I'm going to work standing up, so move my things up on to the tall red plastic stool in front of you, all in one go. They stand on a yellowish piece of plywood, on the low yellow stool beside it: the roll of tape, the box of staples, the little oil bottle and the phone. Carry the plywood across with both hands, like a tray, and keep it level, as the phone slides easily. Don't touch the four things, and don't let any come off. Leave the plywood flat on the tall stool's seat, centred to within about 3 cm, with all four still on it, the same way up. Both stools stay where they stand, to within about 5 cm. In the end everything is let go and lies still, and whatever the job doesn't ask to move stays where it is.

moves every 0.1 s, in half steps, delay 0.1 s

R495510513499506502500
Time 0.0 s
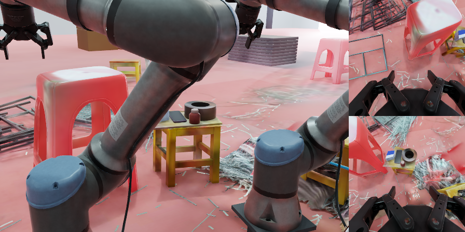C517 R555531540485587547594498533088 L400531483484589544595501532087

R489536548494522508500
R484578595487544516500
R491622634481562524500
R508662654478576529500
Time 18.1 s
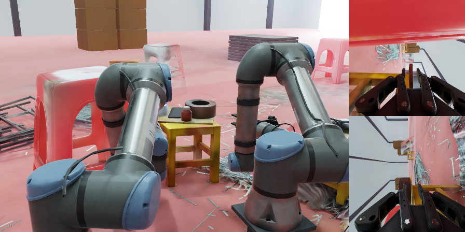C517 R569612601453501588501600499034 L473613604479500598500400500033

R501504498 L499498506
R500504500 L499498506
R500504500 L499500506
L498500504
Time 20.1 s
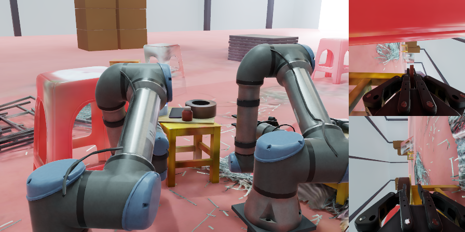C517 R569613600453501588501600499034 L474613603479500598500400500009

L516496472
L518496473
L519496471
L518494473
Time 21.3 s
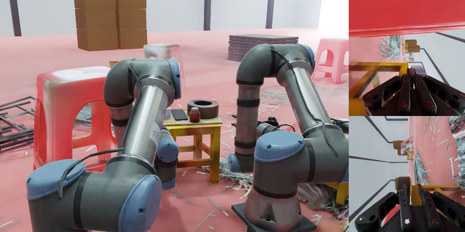C517 R569613600453501588501600499034 L483613588479500598501400500009

L511496483
L511496483
L511496483
L513496479
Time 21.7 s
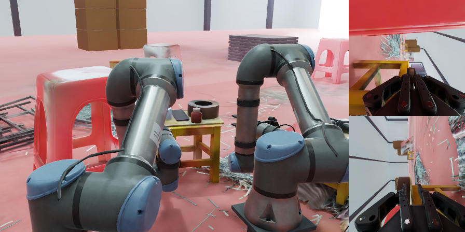C517 R569613600453501588501600499034 L485613585479500598501400500009

L509496482
L508496484
L507496486
L509494487
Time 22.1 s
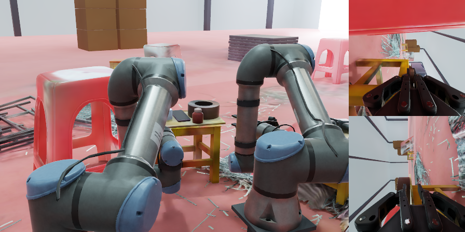C517 R569613600453501588501600499034 L487613582479500598501400500009

L505494489
L504496491
L504496491
L505496489
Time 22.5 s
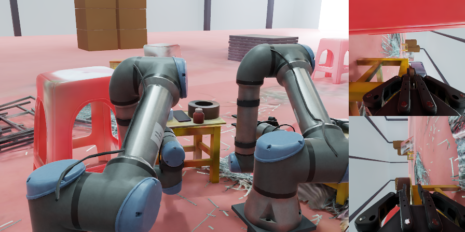C517 R569613600453501588501600499034 L488613581479500598501400500009

L504496491
L504496493
L504496493
L504496491
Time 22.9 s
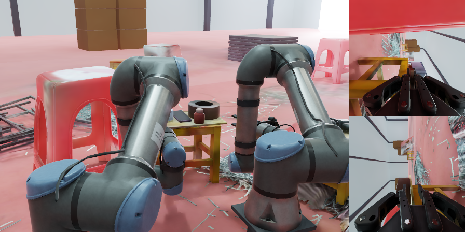C517 R569613600453501588501600499034 L488613579479500598501400500009

L504496493
L503496495
L503496495
L503496495
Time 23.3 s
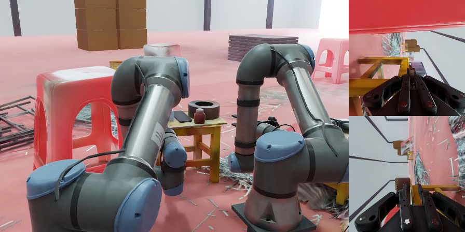C517 R569613600453501588501600499034 L489613578479500598501400500009

L503496495
L503496495
L504496493
L504496493
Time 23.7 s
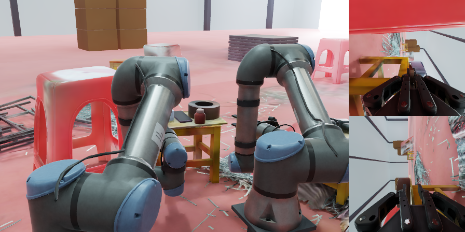C517 R569613600453501588501600499034 L490613578479500598501400500009

L504496493
L503496495
L503496495
L502496496
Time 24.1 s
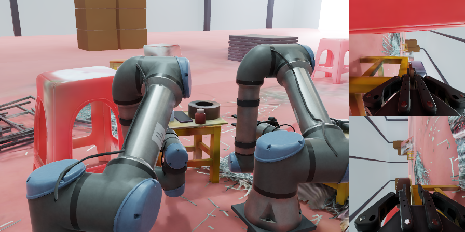C517 R569613600453501588501600499034 L490613577479500598501400500009

L501496498
hold
hold
hold
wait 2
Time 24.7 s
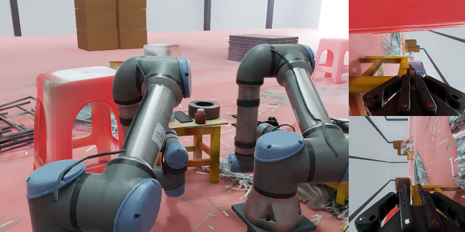C517 R569613600453501588501600499034 L490612577479500598500400500009

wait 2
R488502501500498500500
R479502503500494500500
R468502502500490500500
R468500502500488500500
R467500499500488500500
R469500500500488500500
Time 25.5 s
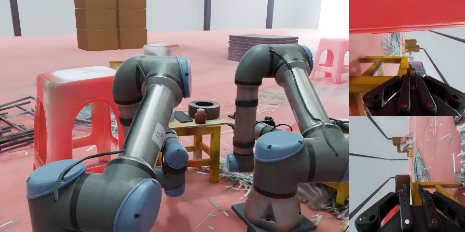C517 R564613601447501585501600499034 L490612577479500598500400500009

R468500497500488500500
R468500497500488500500
R471500495500492500500
R475500496
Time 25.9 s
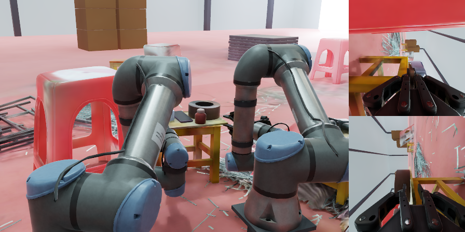C517 R558613600441501581501600499034 L490612577479500598500400500009

R482500495
R486500497
R490500497500500500466
R492500498500500500466
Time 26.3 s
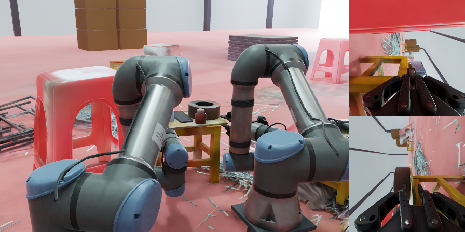C517 R556613600441501581501600499033 L490612577479500598500400500009

R496500498500500500467
R498498499500498500482
R498498499500498500491
R498498499500498500491 L498500499
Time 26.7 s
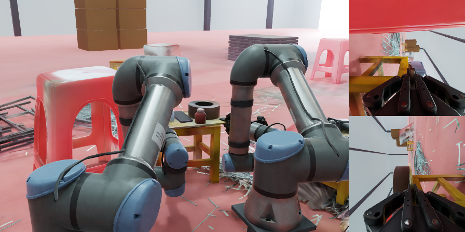C517 R555613599441502581501600499009 L490612577479500598500400500009

R497498501502500501491
R499498502
R499492502 L499496502
R500490500 L499494502
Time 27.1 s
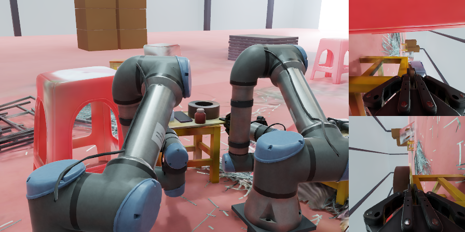C517 R555613599441501581500600499009 L490612576479500598500400500009

R500484500 L499486502
R500478500 L500482500
R502470501 L502474501
R502468501 L502472501
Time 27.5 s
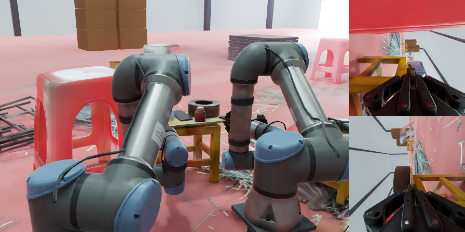C517 R555610599441501581500600499009 L490609577479500598500400500009

R501460503 L502464501
R501456503 L501460503
R500444504 L501448503500498500491
R497440505 L499444502
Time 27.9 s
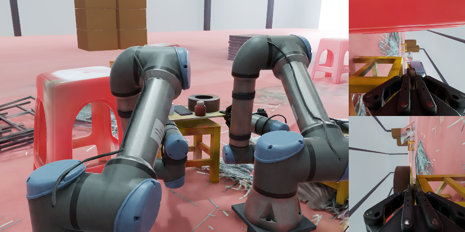C517 R555603600441501581500600499009 L490602577479500598500400500009

R492428503500498500491 L494432499
R487424503 L490428497
R479412498 L480416495503498499490
R471408495 L473412491
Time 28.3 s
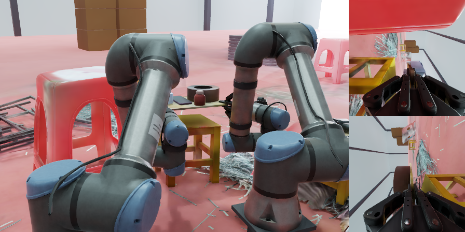C517 R553590600440502580500600498009 L488589577478500598500400500009

R460402486 L460404486
R453400483 L453402483
R443400476 L443402480
R439402474 L437406477500502500490
